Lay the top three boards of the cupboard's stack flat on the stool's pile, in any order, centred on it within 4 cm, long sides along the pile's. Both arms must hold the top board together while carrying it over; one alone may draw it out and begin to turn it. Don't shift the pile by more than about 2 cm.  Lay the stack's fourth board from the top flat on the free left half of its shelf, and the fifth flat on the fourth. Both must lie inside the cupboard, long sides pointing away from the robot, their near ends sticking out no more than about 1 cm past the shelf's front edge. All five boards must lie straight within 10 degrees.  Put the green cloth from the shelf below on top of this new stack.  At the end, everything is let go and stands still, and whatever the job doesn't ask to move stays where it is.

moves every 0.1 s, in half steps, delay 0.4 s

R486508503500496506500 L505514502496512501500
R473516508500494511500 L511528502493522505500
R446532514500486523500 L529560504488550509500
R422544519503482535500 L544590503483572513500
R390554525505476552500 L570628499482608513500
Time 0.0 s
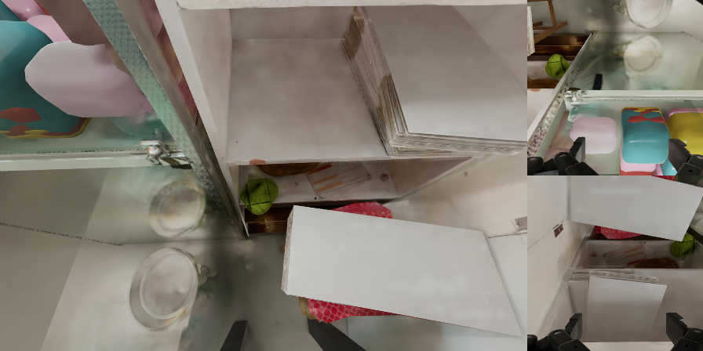C563 R604502264497587549400500493087 L409500252497586551400499496088

R365558528507472564500 L592656495480636514500
R346550533513470579500 L618674485488660507500
R332538536517470590500 L639684477493676498500
R333516540523476600500 L661678467508682486500
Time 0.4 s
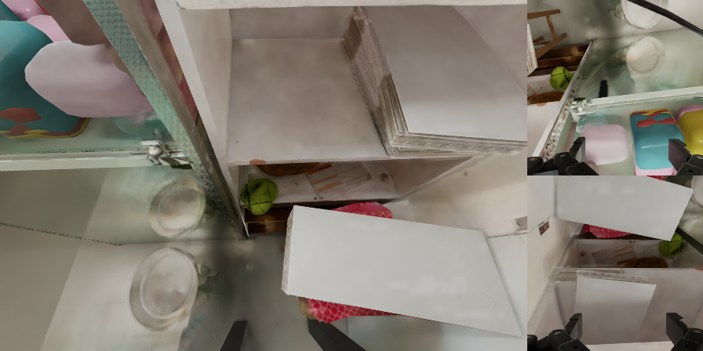C563 R601505265490587549401495489087 L411504252501588548400496508088

R342496545526482608500 L677670458518684474500
R370474552531496610500 L695652451533678457500
R397458556531506610500 L712636445544674442500
R439450564532520608500 L729610443557658425500
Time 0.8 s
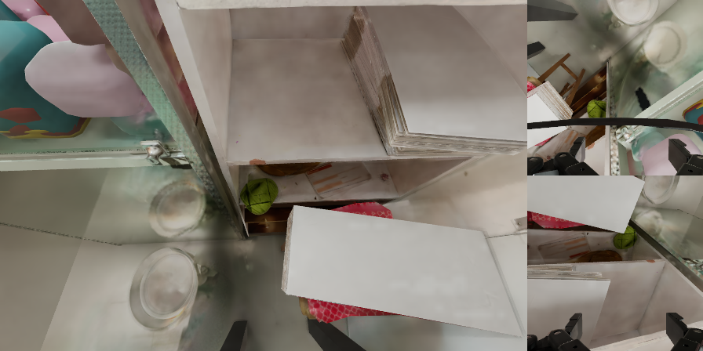C563 R581512269456576549410464475087 L424526251523592533427495568088

R473446570532530606500 L741586442565644411500
R518454576530544602500 L751552451570616396500
R554462580527554599500 L757522462569592384500
R594484578522566592500 L754486487554554379500
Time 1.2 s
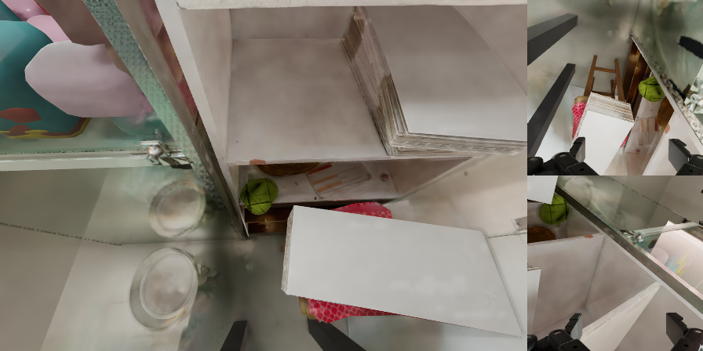C563 R563510274426543553435432464087 L444543247551585513486493599088

R627506576516576586500 L744456510537522379500
R658542566508586578500 L720436549504490387500
R681570555500592573500 L702426579473470397500
R694608537492594563500 L679432611442460409500
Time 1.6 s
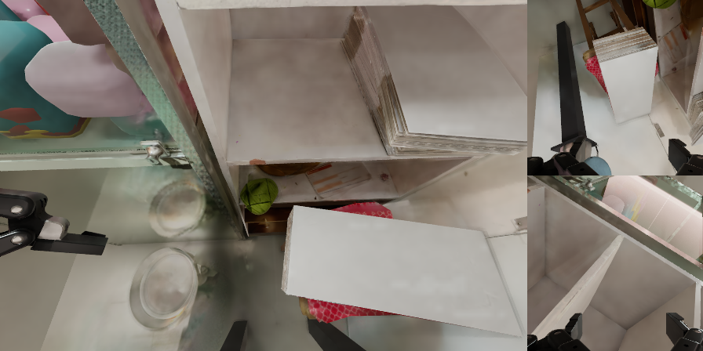C563 R562504283426502567464415462087 L473551241582557496528466590088

R699634523485594555500 L663442637416456419500
R697664506479590546500 L650468657394456429500
R693686495474586538500 L641490669380458437500
R678700484471578530500 L634518672368462441500
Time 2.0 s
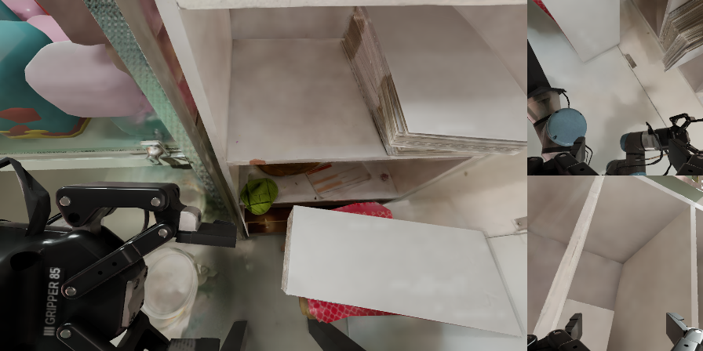C563 R576505291450478584481408465087 L498546244598517495514449585088

R665708478471572524500 L631542670363466445500
R645710475471562520500 L630566662360468446500
R627710473474554516500 L630584656358470447500
R602696476477542513500 L628604640360472446500
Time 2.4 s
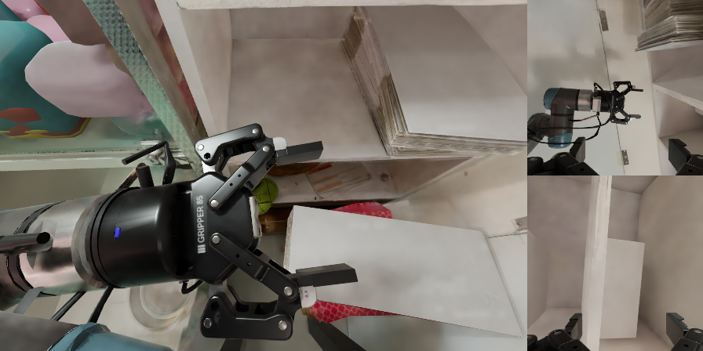C563 R603524294495478597492403477087 L520538263597482516482489598088

R584682479480532510500 L627618625362472446500
R563656485485524506500 L623628603370470445500
R547634489489516504500 L618634586375468447500
R531608492493510503500 L604624565392470451500
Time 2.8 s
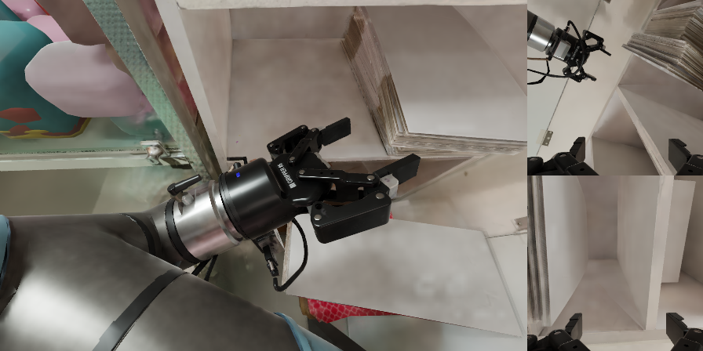C563 R621549291523490597497400491087 L536544282588477541474549583088

R522588496496506501500 L591614547406472455500
R514566497 L570590531429476465500
R508550499 L552570519446480471500
R506532500 L534546511465486481500
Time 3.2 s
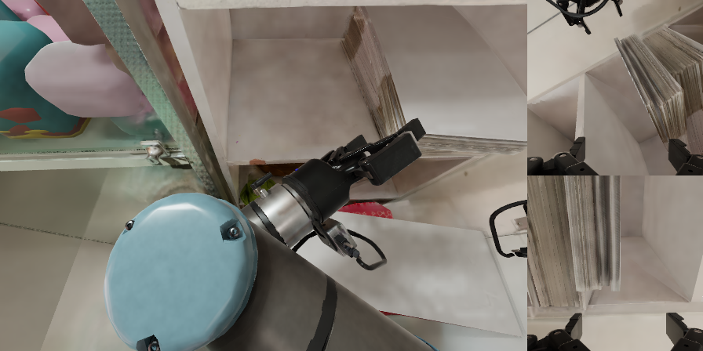C563 R629568290534498594499400498087 L551559296578487561483590540088

R502520499 L521528505481492488500
R502510499 L511514502489496494500
R502506499 L505506502
L503502501
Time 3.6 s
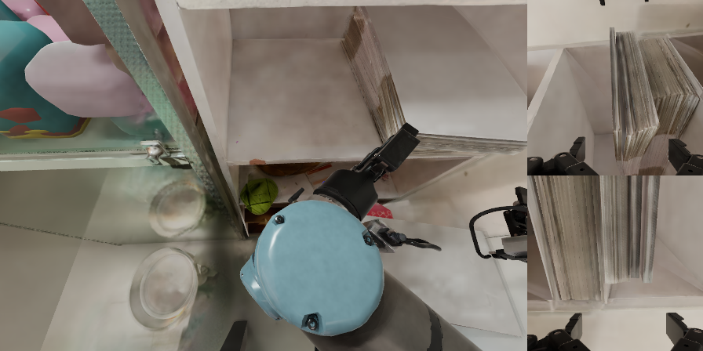C563 R631577289536499593500400499087 L560571300570498571496600507088

hold
hold
hold
hold
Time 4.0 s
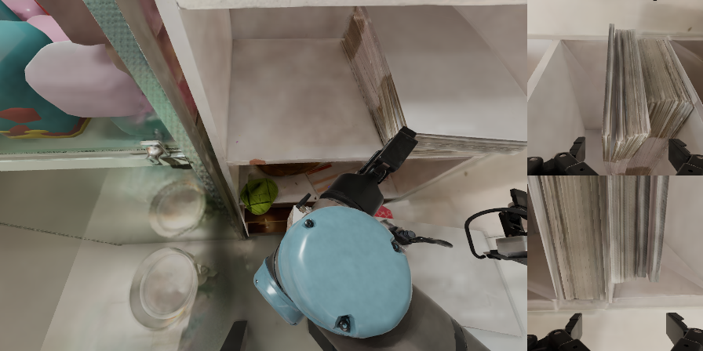C563 R631579289536499593500400499087 L562573301568500573499600501088

hold
L508500510
L519498521
L533496537
L545496549
L548496552
L545496551
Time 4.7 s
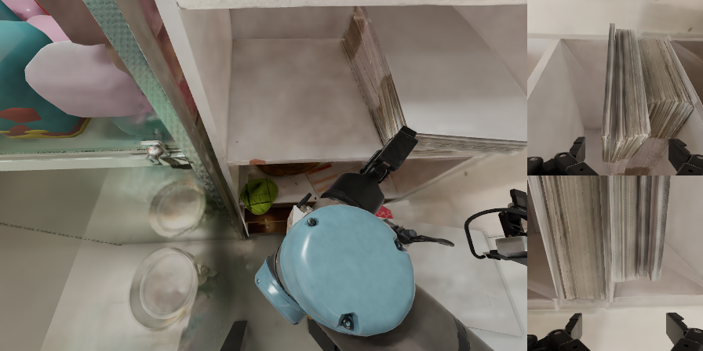C563 R632579289536499593500400499087 L562573301568500573500600500088

L534496538501500502460
L521496526501500502460
L510498515501500502460
L505500507
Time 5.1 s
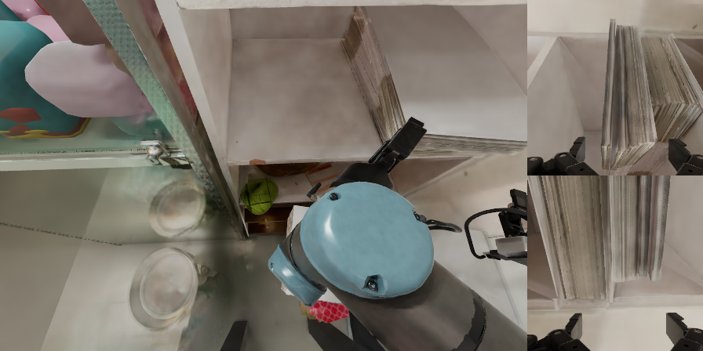C563 R632579289536499593500400499087 L567573306568500573500600500088

L499500496500500500460
L498498488502498499460
L494496474502498499460
L494496462502496499460
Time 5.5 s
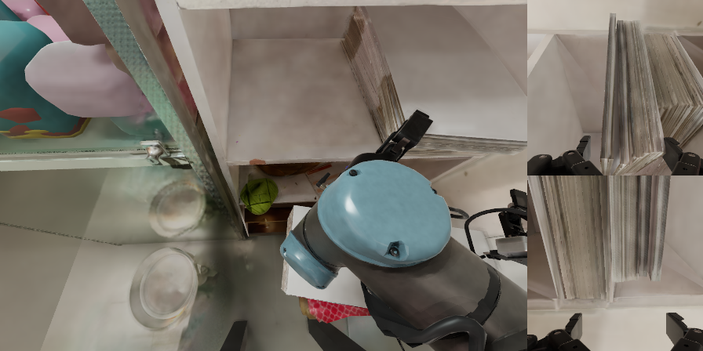C563 R632579289536499593500400499087 L570572310568501573499600500070

L493496458502498499460
L493496460
L495494470
L497494480
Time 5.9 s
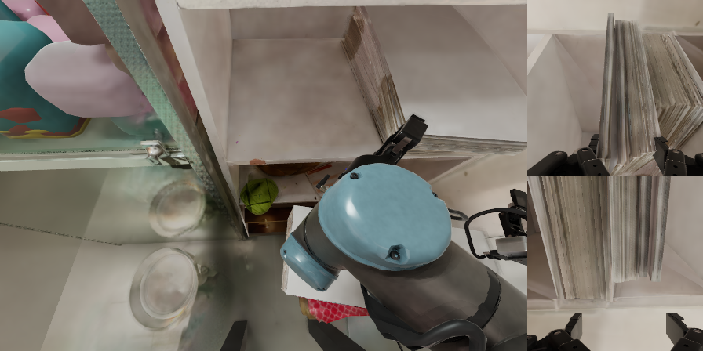C563 R632579289536499593500400499087 L570573309568501574499600500059

L498494488
L500494494
L499494496
L499494498
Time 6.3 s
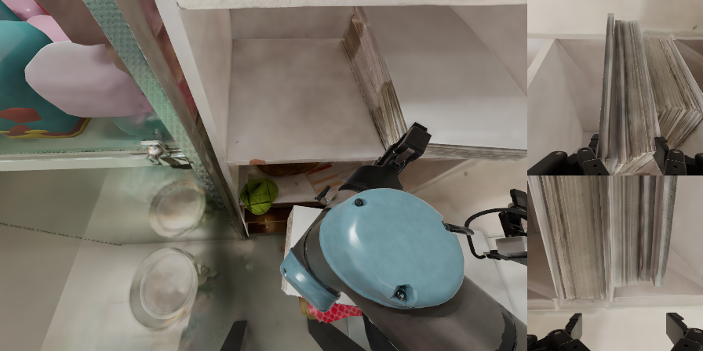C563 R632579289536499593500400499087 L569573305567501574499600500059

L500496500
L501496502
hold
hold
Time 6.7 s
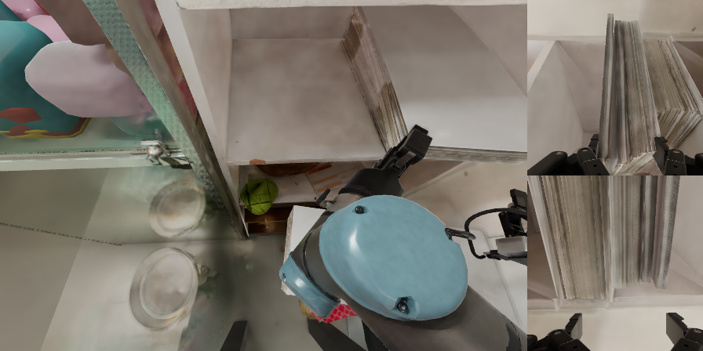C563 R632579289536499593500400499087 L569573303567501574499600500059

hold
L501500502500498500529
L501500502500498500529
L500500500500498500529
L500502500500498500529
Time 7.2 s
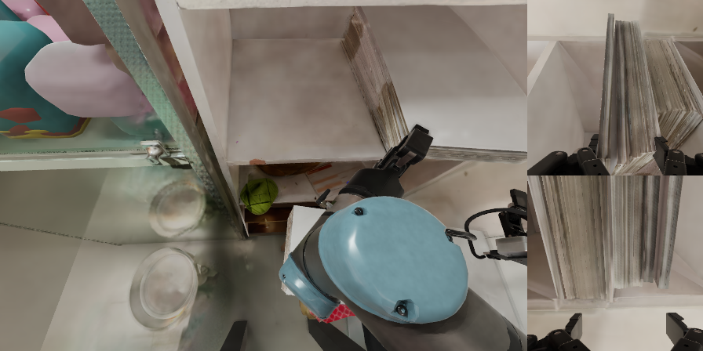C563 R632579289536499593500400499087 L569572303567500574499600501059

R505500518 L485502484498500501527
R509500535 L471506468498500501511
R512500555 L442502454498500501492
R511502569 L418496443498500501492
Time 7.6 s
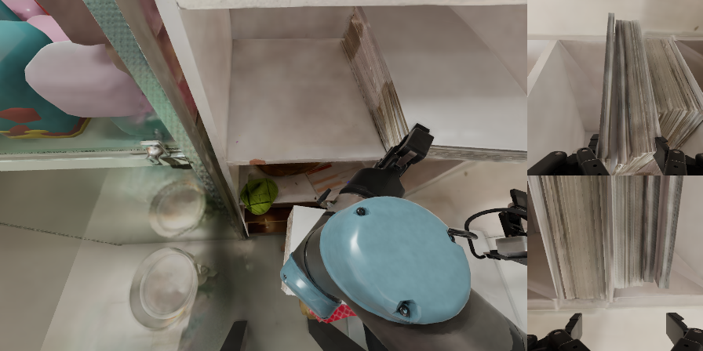C563 R632579289536499593500400499087 L569572304567500575499600501068

R494502558 L401486465498498501471
R476502543 L389476491498498501472
R459502526 L406476517498498501460
R448502515 L426478537498498501460
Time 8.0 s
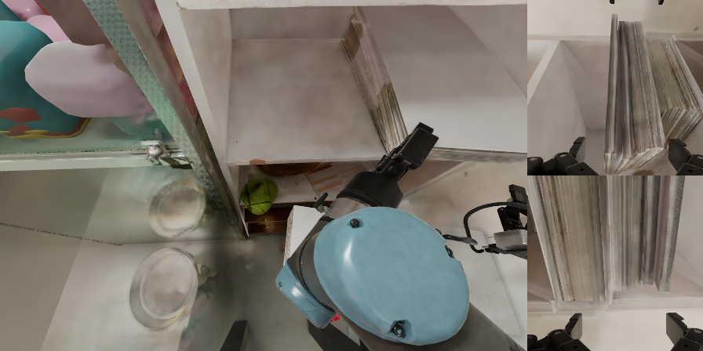C563 R632579292536499593500400499087 L566571301566499575500600501087

R442502509 L450486532498498501464
R438502506 L471492524498498501476
R436502505 L484496515498500501484
R435500503 L491500505498500501493
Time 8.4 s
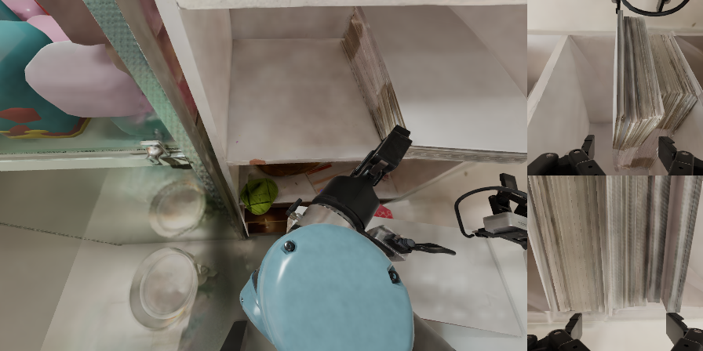C563 R630579298536499593500400499087 L555568299566499575500600501065

R438500505 L494502502
R439500504 L496504500
R456500502 L497504499
R470502501
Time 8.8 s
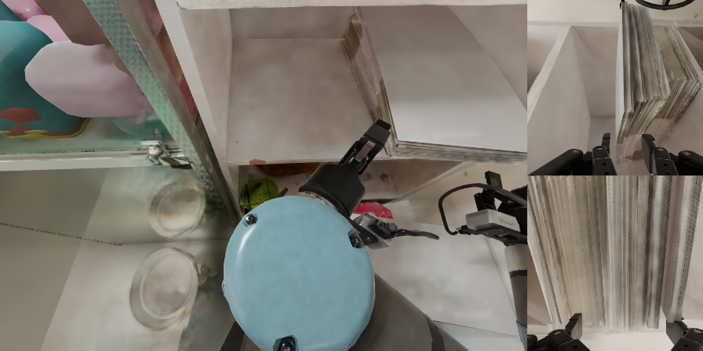C563 R623579299536499593500400499087 L551567302565500576500600501036

R483502500
R492502501
hold
hold
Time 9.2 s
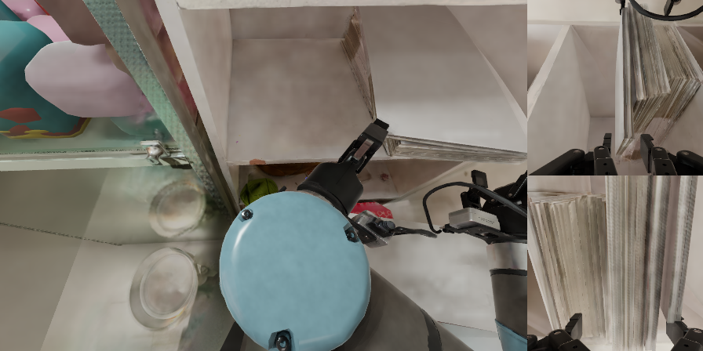C563 R616579300536499593500400499087 L550567303565500576500600500034

hold
hold
hold
L516500515
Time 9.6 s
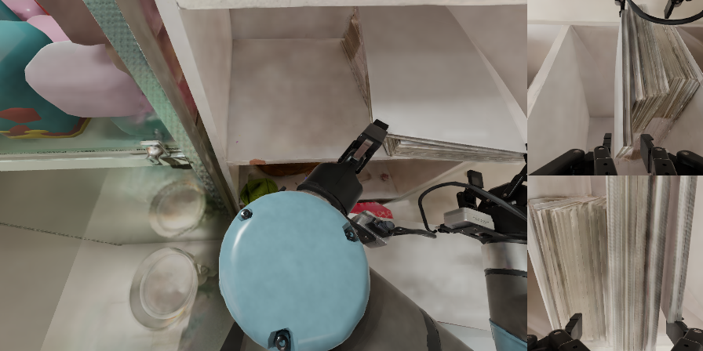C563 R615579300536499593500400499087 L550567303565500576499600500034

L530500529
L544500543
L554500552
R500498483 L544500543500500500466
R498496467 L531500531500500500466
R488476440500498500487 L520500518500500500466
R476454421500498500487 L510502509
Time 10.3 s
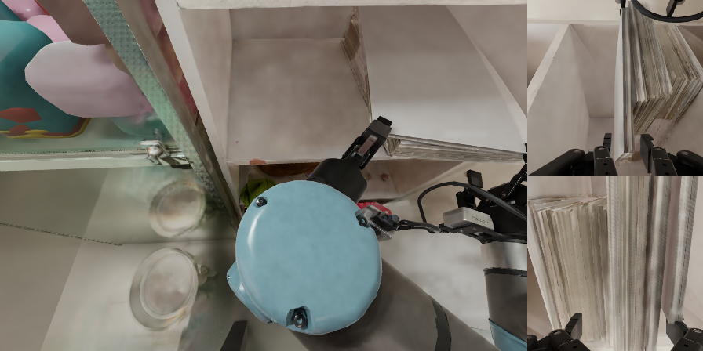C563 R615579300536499593500400499087 L553567305565500576500600500034

R456420425500494500470 L504482505500500500476
R441392435500492500470 L497462503500500500488
R430372456500490500463 L492432501500500500488
R422360476500488500466 L487404499502500499488
